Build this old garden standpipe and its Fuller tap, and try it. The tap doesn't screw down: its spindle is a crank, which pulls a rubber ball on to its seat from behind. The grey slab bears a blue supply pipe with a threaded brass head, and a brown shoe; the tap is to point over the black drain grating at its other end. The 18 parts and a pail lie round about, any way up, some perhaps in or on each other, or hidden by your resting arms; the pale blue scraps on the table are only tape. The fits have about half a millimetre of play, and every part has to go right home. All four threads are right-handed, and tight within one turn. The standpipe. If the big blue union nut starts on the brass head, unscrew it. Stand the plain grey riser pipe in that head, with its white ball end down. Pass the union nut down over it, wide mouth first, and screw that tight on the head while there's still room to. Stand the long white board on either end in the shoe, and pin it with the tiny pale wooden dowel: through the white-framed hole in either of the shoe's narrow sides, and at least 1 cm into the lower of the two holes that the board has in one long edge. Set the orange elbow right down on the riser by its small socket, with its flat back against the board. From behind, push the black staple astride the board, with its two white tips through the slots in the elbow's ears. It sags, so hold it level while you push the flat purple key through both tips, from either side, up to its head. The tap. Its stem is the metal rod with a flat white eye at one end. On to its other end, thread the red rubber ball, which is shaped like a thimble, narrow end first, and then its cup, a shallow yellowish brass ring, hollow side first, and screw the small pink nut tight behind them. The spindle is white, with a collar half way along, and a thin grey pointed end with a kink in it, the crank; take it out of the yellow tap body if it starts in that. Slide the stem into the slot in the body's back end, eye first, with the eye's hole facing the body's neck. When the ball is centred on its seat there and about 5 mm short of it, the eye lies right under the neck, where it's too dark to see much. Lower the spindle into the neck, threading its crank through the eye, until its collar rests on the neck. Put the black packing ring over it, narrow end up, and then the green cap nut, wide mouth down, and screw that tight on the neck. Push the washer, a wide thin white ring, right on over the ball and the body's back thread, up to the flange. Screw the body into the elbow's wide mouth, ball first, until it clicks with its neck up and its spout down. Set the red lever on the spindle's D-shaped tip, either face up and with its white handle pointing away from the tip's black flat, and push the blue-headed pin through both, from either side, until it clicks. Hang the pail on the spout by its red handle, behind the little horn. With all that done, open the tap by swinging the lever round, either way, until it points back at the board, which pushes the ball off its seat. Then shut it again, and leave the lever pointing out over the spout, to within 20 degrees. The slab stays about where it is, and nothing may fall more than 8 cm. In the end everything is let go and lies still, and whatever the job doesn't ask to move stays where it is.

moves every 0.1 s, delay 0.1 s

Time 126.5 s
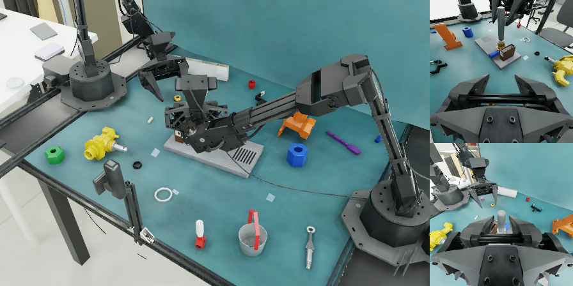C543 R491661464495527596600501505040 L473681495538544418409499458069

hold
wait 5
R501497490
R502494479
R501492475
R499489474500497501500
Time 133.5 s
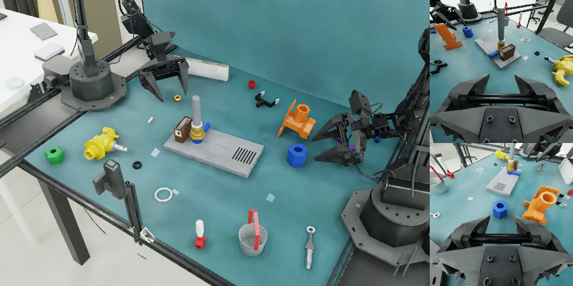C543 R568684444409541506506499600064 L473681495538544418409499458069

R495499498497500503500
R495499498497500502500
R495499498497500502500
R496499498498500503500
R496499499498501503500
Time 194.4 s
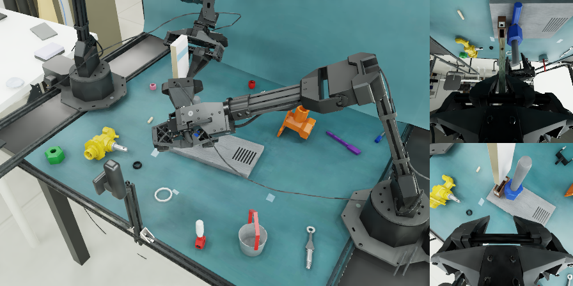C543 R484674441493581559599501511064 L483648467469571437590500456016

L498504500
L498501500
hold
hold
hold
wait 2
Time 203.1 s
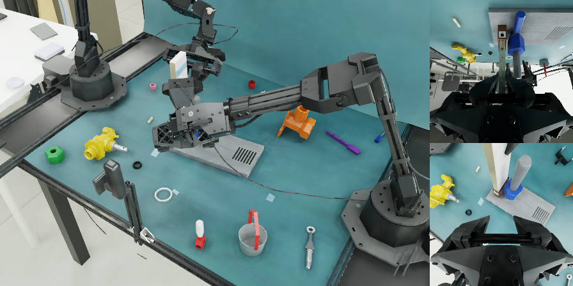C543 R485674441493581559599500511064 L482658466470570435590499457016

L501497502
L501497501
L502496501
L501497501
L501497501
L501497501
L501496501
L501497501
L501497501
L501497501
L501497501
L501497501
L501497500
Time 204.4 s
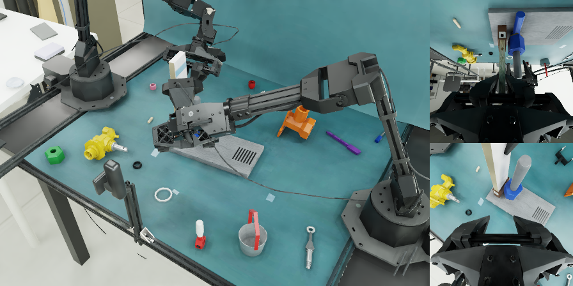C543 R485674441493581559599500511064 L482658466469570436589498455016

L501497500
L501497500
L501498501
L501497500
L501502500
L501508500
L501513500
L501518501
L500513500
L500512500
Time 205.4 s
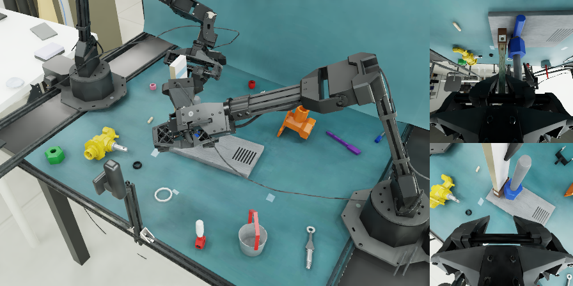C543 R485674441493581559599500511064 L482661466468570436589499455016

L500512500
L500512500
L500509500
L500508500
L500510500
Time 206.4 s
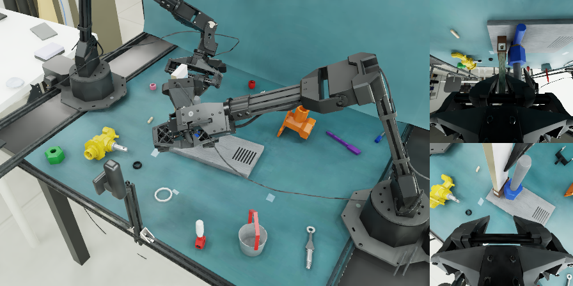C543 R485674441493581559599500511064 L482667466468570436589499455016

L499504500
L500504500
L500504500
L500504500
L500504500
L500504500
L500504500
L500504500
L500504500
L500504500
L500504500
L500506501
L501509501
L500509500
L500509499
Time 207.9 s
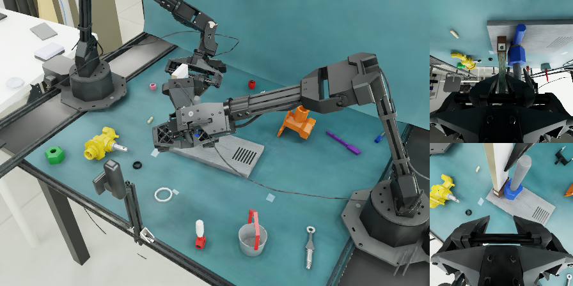C543 R485674441493581559599500511064 L482667467469569435589498455016

L499509499
L498509500
L498509500
L499508501
L499508500
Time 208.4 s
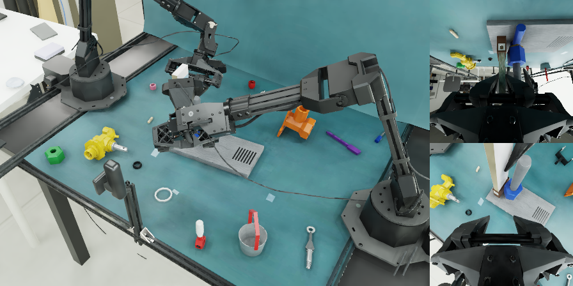C543 R485674441493581559599500511064 L482667467469569435590498455016

L500508500
L499508500
L500508500
L499508500
L500508500
L499508500
L500508500
L499508500
L500508500
L500508500
L500508500
L499508500
L500508500
L499508500
L499508500
L499508500
L500505500
L500501500
hold
L500502500
L500502500
L500502500
hold
L501502500
L500502501
hold
L500502500
L500502500
L500502500
L500502500
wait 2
L500502500501500500515
L500502500501500500515
L501501500500500500512
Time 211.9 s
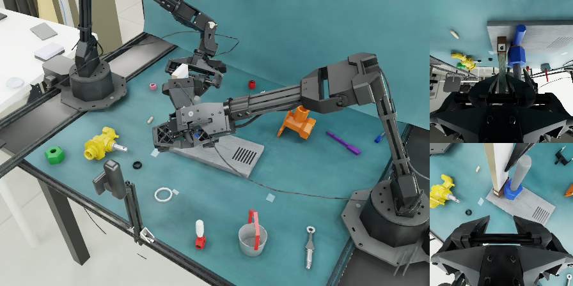C543 R485674441493581559599500511064 L482668467469570436589498455028

hold
hold
L501497500
L501497500
L501498500
L501498500
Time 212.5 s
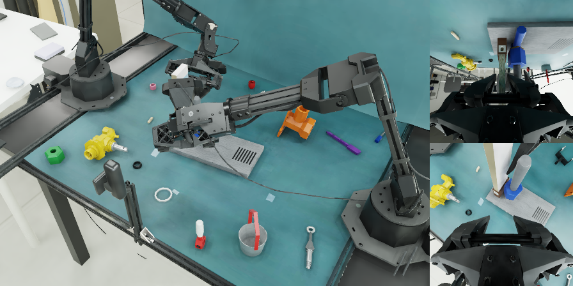C543 R485674441493581559599500511064 L482668467468570436589499455029

L501498500
L501498500
L501498500
L501498500
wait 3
L504492507
L507485514
L509483517
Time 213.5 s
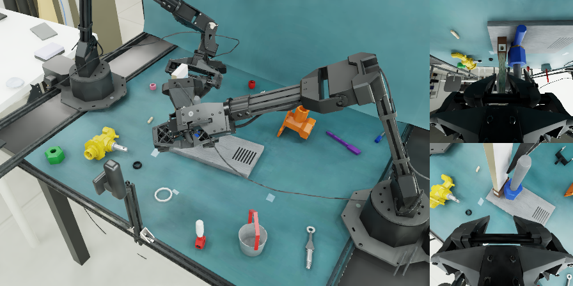C543 R485674441493581559599500511064 L483666468468569435589499455029

L509483516
L511481519502499498500
L514478524503499497500
L519478531504498497500
L521479534504498497500
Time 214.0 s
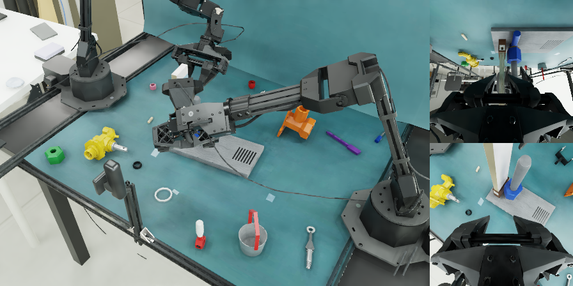C543 R485674441493581559599500511064 L488659477469571437590500456029

L519482532504499498500
L514487530503499499500
L511491528503499499500
L506493527503499499500
L501494528503499499500
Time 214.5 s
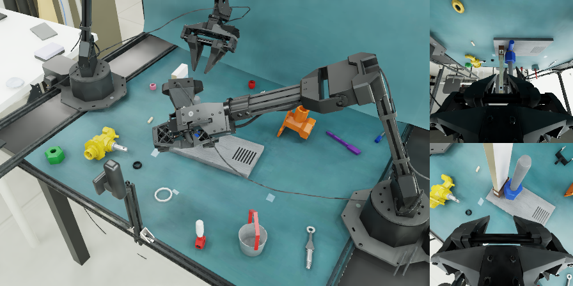C543 R485674441493581559599500511064 L494653490472574439591499458029

L490496529504499499500
L480496531504499498500
L476495529504499498500
L471498526504499498500
L466501523504499498500
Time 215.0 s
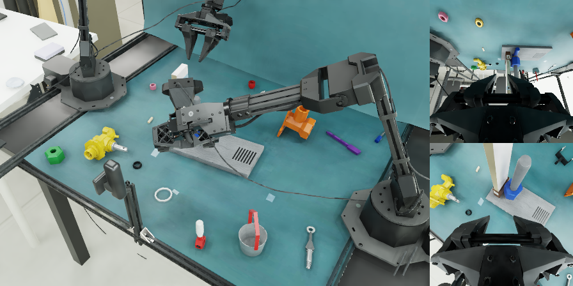C543 R485674441493581559599500511064 L488652501474577442591500459029

L465502521504499498500
L468507516504499499500
L469511512504499499500
L473515506504500499500
L477516503503500499500
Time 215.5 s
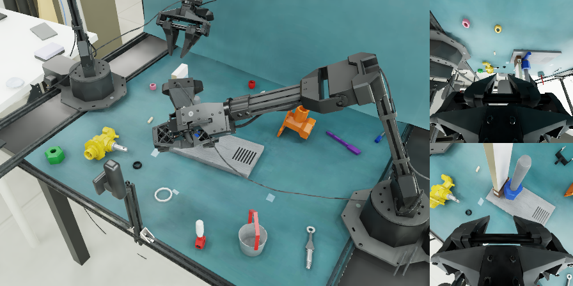C543 R485674441493581559599500511064 L475654509476580445592500460029

L478524496503499499500
L477531491504499499500
L480529489504499499500
L482530484504501499500
L483533481504500499500
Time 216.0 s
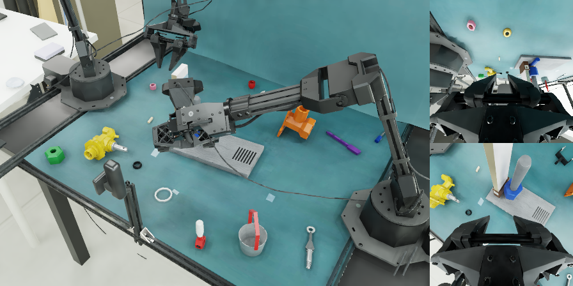C543 R485674441493581559599500511064 L466665507480583448593499462029

L483536479504500500500
L484533480504500500500
L486530483503499500500
L488526486503499500500
L490520489
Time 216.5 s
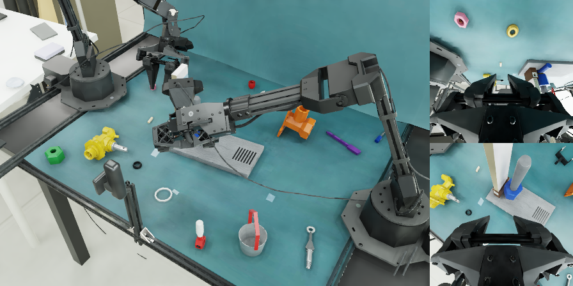C543 R485674441493581559599500511064 L461678498483586452593498462029

L492518491
L492517492
L492515493
L493511496
L493511496
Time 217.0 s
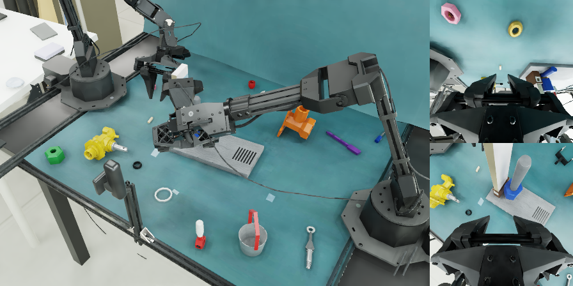C543 R485674441493581559599500511064 L460683495484587453593498463029

L493511496
L493512495
L492513495
L492512496
L493509498
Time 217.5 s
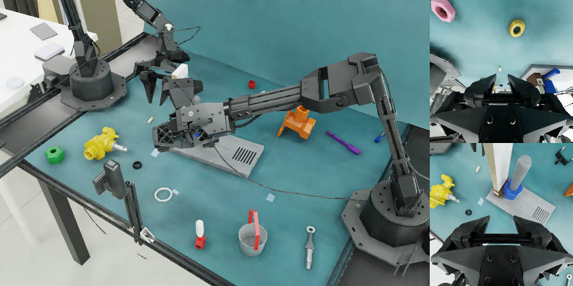C543 R485674441493581559599500511064 L459686494484587453593498464029

L494506499
L494505499
L494505499
L494505499
L494505499
L494505499
L494505500
L494505500
L494505499
L494505499
L494505499
L495505500
L494505500
L490513496
L486519493
L486520493502502502500
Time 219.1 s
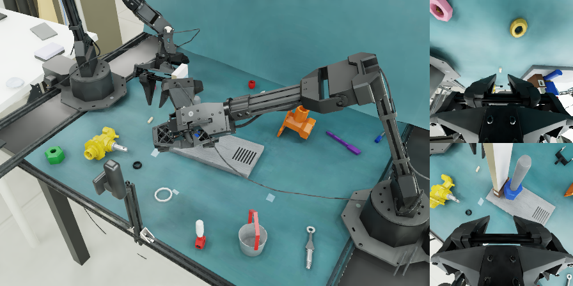C543 R485674441493581559599500511064 L459688493484587453593498464029

L488518493
L490516494
L490515495
L490513495
L491510497
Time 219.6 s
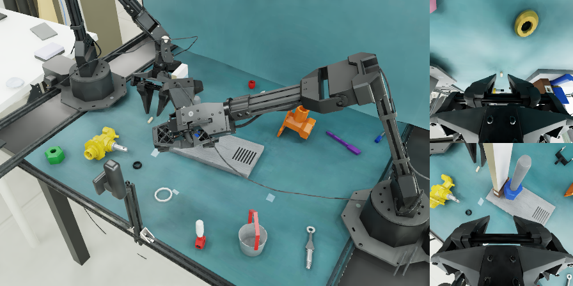C543 R485674441493581559599500511064 L457693490484587454593498463029

L493510497
L495510496
L496510495
L496508495
L496506498
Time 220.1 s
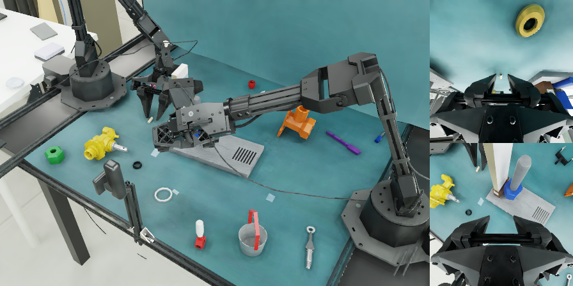C543 R485674441493581559599500511064 L456696488483587454593499463029

L496505499
L496504500
L496504500
L497504500
L497504500
L497503500
L496503500
L496503500
L496503500
L496503500
L497503500
L497503500
L498502500
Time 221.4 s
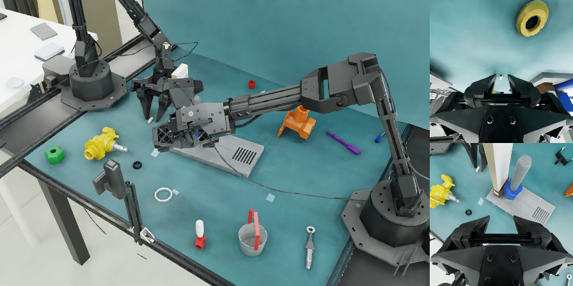C543 R485674441493581559599500511064 L456696488482587454593499463029

L498502500
L498502500
L498502500
L498502500
L498502500
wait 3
L499500500500500500471
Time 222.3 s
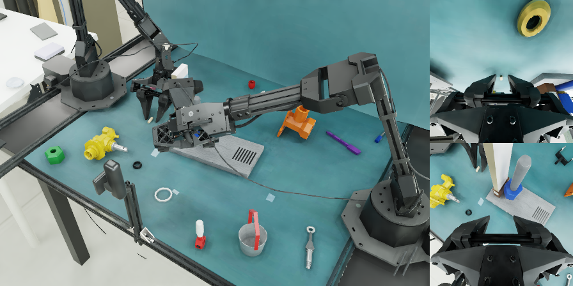C543 R485674441493581559599500511064 L456697488482587454593500462029

L499500500500500500471
L499500500500500500485
hold
hold
hold
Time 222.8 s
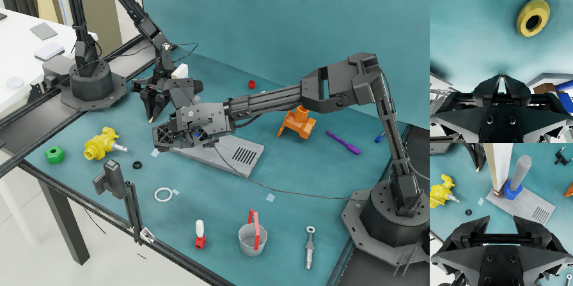C543 R485674441493581559599500511064 L456697488482587454593500462006

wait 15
R503497504500496500500 L500493500
R507496507500491500500 L501485500
R510493510500489501500 L509480500499500498496
R511492513500490501500 L518480500498500496496
R511493513500491500500 L533482499497500493496
R511493512500490500500 L544484500497500491496
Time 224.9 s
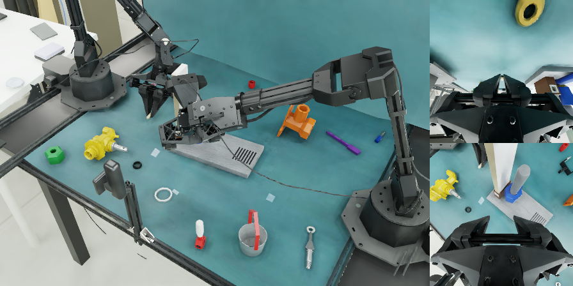C543 R487673443485581557597501524064 L456692487481587454592499460006

R510495510500491500500 L543487501497500492496
R511494511499490501500 L539491500497500493496
R513495512499488500500 L538493500497500493496
R517495516499485501500 L540494500497500493496
R520497519499483501500 L543493501496500492496
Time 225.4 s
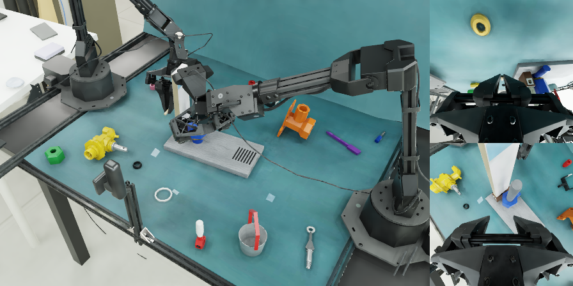C543 R491670447475581553590500543064 L470688487487586451590489457006

R518500517499485501500 L547492500496500491496
R515502514499488501500 L550491499496500491496
R511503509499492501500 L544492499496499492496
R510505509499490501500 L534492497497499493496
R512507510499487501500 L526493494498499494496
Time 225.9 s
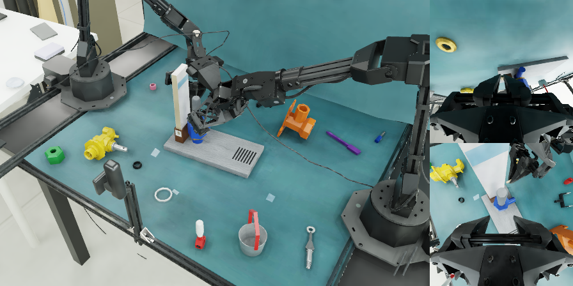C543 R497669453463581546577499563064 L486687485494584447587478456006

R515511514499485501500 L517493489498499495496
R518514517498484501500 L509494485499499496496
R514514514498487502500 L507494488499499497496
R511512512497491503500 L506495494
R509510509497493503500 L507495499
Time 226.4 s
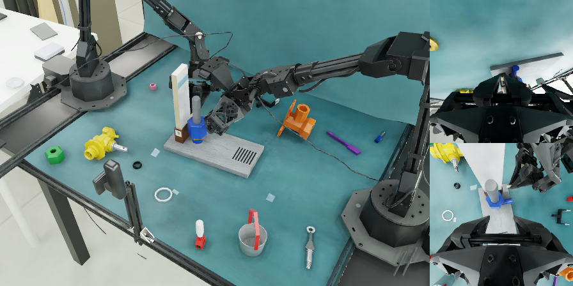C543 R504673459453581535557498582064 L488686480496584446586476455006

R508511507497493502500 L507495501
R508512508497495501500 L506495501
R508512507497496501500 L507495501
R506513505497498501500 L507495501
R506514504496498500500 L507495501
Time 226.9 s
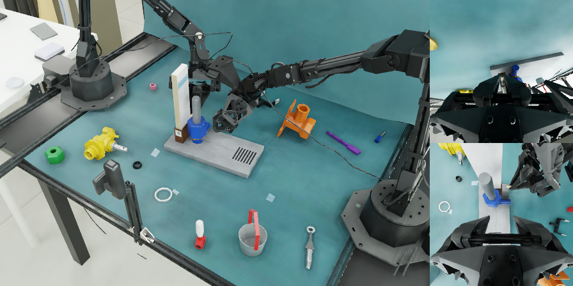C543 R506674461447580529546499589064 L488686480496584446586476455006

R507515504496497499500 L507495501
R507515506497497500500 L507495501
R507514506497497500500 L507495501
R505513503497499500500 L506495501
R504511501496501500500 L505496501
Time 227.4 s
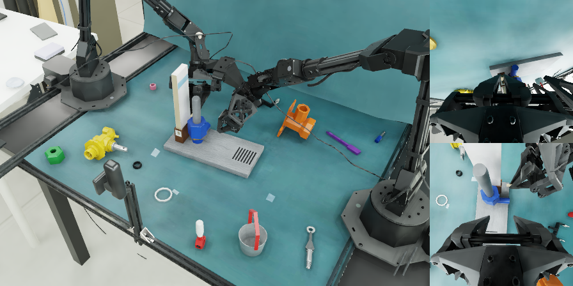C543 R508676463445580524538499592064 L489686480496584445587475457006

R503510500497502499500 L504496501
R502510501497502499500 L503497501
R502509501497502499500 L503497500
R502510500497502500500 L503497500
R502509501498503500500 L503497500
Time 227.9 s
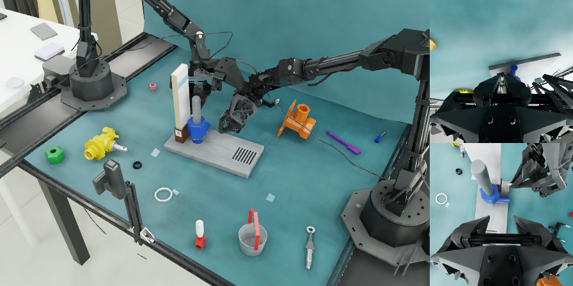C543 R508677462445580523538499593064 L489686480497584445587475457006

R501508501498503500500 L502497500
R502509501498502499500 L502497500
R502508501498502499500 L502497500
R502509501497502500500 L502497500
R502509501497502500500 L502497500
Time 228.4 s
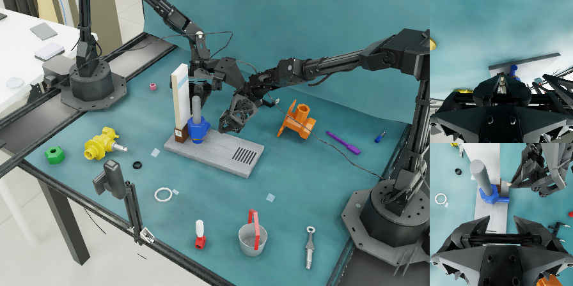C543 R508677463445580524538499592064 L489686480497584445587475457006

R501508501498502500500 L502498500
R502509500497502499500 L502498500
R502508501498502499500 L501498501
R502509501498503500500 L501498501
R501508501498503500500
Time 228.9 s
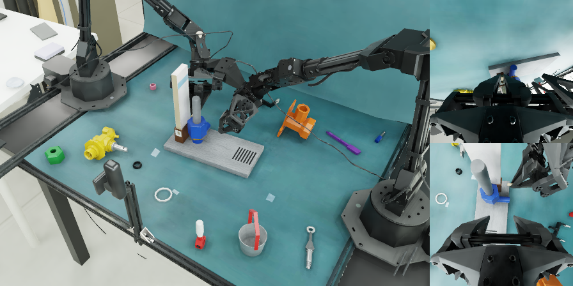C543 R508677462445580523538499592064 L489686480497584445587475457006

R501508502497503500500 L501498501
R502508501497502500500 L501499500
R502508501498502500500
R501508501
R502508501498502499500
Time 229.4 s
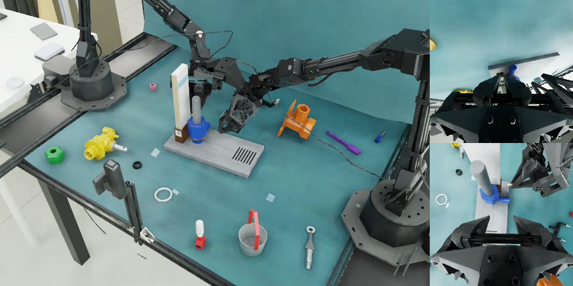C543 R508677463445580524539500592064 L489685481498584445587475457006

R502509501498502499500
R501508500497502500500
R501508501497502500500
R502508501498502500500
R501508501
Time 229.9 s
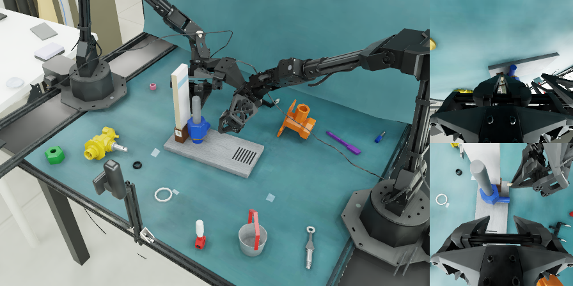C543 R508677462445580523539500592064 L489685481498584445587475457006

R502508501
R502508501498502499500
R502509501497502499500
R502508501498502500500
R501508502498502500500
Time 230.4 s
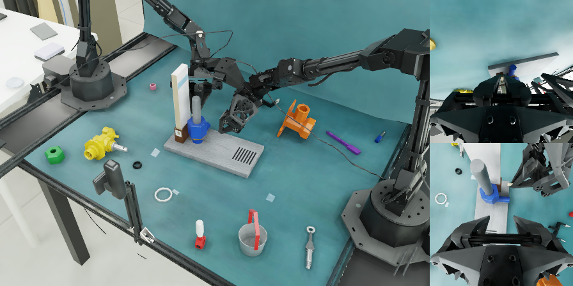C543 R508677462445580523538499592064 L489685480498584445587474457006

R501508501498502500500
R502508501498502500500
R502508501498502500500
R502508501498502499500 L499500497
R502509501497503499500 L497500495
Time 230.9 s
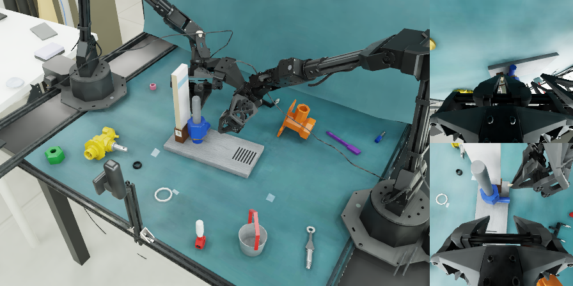C543 R508677462445580523538499592064 L489685480498584445587474457006

R502508501498503500500 L496500492
R501508501498502500500 L495500492
R501508502 L493502491
R502508501498502500500 L492502491
R502508501498502499500 L492502494
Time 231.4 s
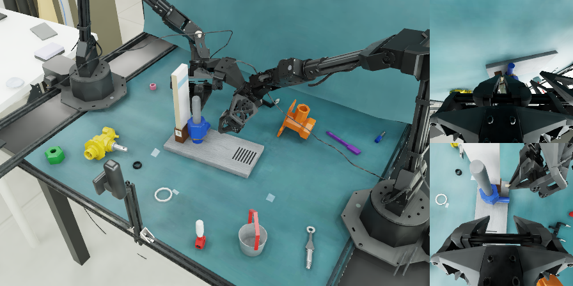C543 R508677463445580524539499592064 L490684478499584445587473458006

R501508501498502499500 L493503496
R502508501497502500500 L494503498
R501508501497502500500 L495503498
R501508501498502500500 L495503498
R501508501498502500500 L494503498
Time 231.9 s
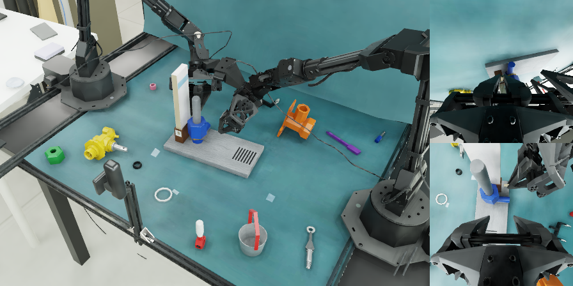C543 R508677462445580523539500592064 L489684477499584445586473457006

R501508501 L494503498
R502508501498502499500 L494503498
R501508501 L494503498
R501508501498502500500 L494503499
R501508501498502500500 L496502499
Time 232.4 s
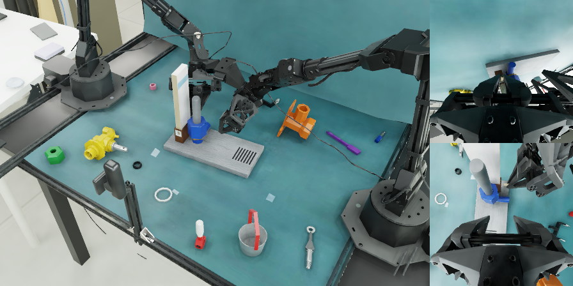C543 R508677463445580523539499592064 L489685477499584445587474457006

R501507502498502500500 L498501499
R502508501498502500500
R502508501498502500500 L498501499
R501508501498502500500 L498501499
R501508501498502499500
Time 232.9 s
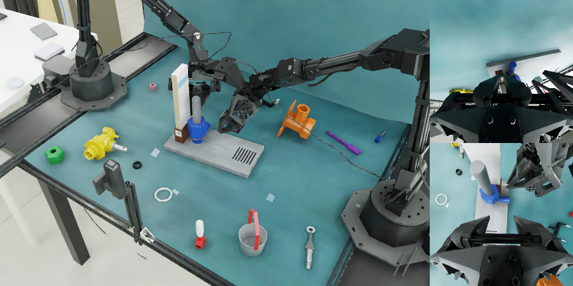C543 R508677462445580523539500592064 L488685477499584445587474458006

R502508501498502499500
R502508501498502499500 L498501500
R501508501497502500500
R501508501497502500500
R501508501497502500500
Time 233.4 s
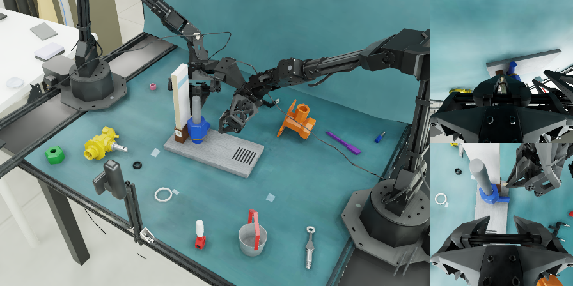C543 R508677462445580523539500592064 L488685477498584445587474457006

R501508501
R501508501
R501508502 L501502502506499497496
R501508501 L501504502511498495496
R501508501 L501504501512499493496
R501508501 L501504502511499494496
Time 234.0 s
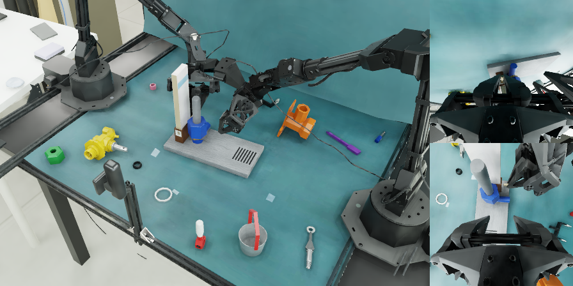C543 R508677462445580523538500592064 L488686477503588453587474457006

R501508502 L501502502507500496496
R501508501 L502501503504500498496
R501506501 L501500502
R501504502
R501504502
